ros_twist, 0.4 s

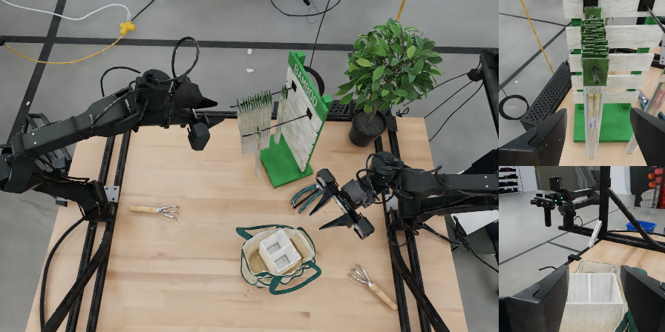R -70 -160 250, -55 83 -12, 84 55 -1, 36. L 176 94 327, 35 -82 -46, -92 -40 0, 45. Camera -292 1 1032, 42 1 -91, 3 -100 0

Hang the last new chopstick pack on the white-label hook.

right_twist: {linear: {x: 0.000, y: 0.000, z: 0.000}, angular: {x: 0.00, y: 0.00, z: 0.00}}
right_gripper: {position: 0.036}
left_twist: {linear: {x: -0.044, y: 0.102, z: 0.021}, angular: {x: 0.00, y: 0.00, z: 0.00}}
left_gripper: {position: 0.046}
